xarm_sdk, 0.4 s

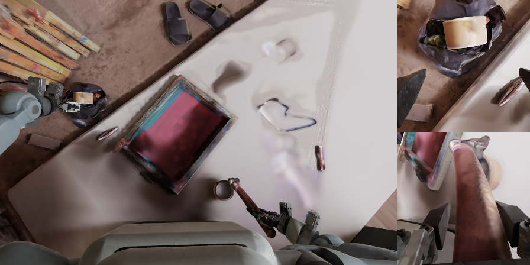R 92 -287 169, 39 61 -69, 2 -76 -66, 50. L 509 440 195, 38 -5 -93, -14 -99 0, 95. Camera 146 3 1181, 24 -8 -97, -1 -100 8
right.set_servo_cartesian([91.6, -287.4, 168.7, -136.5, -17.7, -14.5])
right.set_gripper_position(422)
left.set_servo_cartesian([509.0, 440.2, 194.7, -179.8, -22.2, -8.1])
left.set_gripper_position(800)

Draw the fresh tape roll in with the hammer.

right.set_servo_cartesian([143.8, -339.8, 143.0, -150.7, -35.5, -9.9])
right.set_gripper_position(89)
left.set_servo_cartesian([508.8, 440.0, 194.6, -179.8, -22.2, -8.1])
left.set_gripper_position(807)
